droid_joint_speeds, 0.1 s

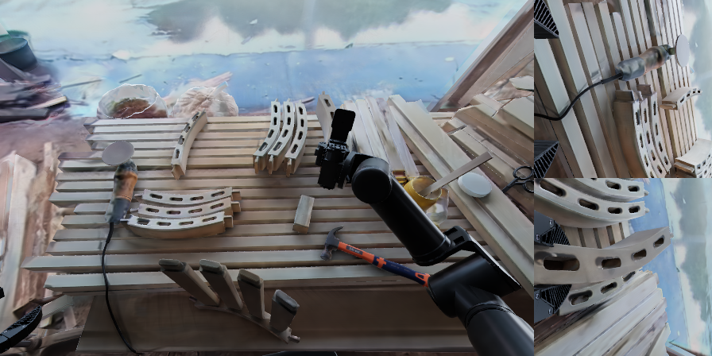R joints -44 -28 31 -93 -81 35 -78, 655 -271 175, 72 -39 -58, -47 -88 0, 34. L joints 24 42 50 -103 15 33 -70, 376 546 148, 71 -40 -58, -50 -86 -1, 105. Camera 163 36 761, 57 -11 -81, -19 -98 0

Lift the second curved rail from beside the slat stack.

[0.03, 0.00, 0.00, -0.05, -0.01, -0.05, 0.08, 1.00, 0.00, 0.00, 0.00, 0.00, 0.00, 0.00, 0.00, 0.00]
